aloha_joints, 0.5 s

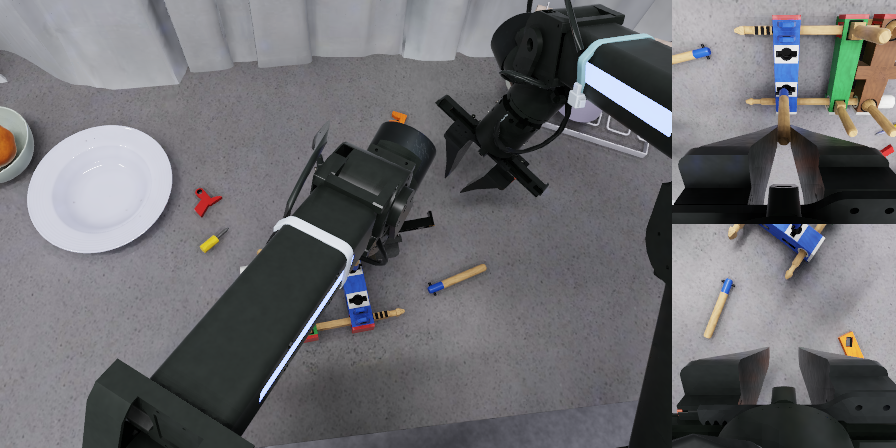R joints -8 129 100 -64 -20 52, 415 -250 139, -5 35 -93, 88 46 13, 27. L joints -43 134 116 -60 -7 -39, 360 -86 141, 17 -3 -99, 11 99 -2, 11. Camera 157 6 756, 36 -11 -92, -29 -96 1
[-0.749, 2.347, 2.018, -1.053, -0.131, -0.680, 0.13, -0.133, 2.260, 1.738, -1.115, -0.353, 0.914, 0.30]

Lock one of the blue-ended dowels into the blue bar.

[-0.749, 2.355, 2.018, -1.055, -0.141, -0.684, 0.00, -0.132, 2.260, 1.738, -1.115, -0.353, 0.914, 0.31]
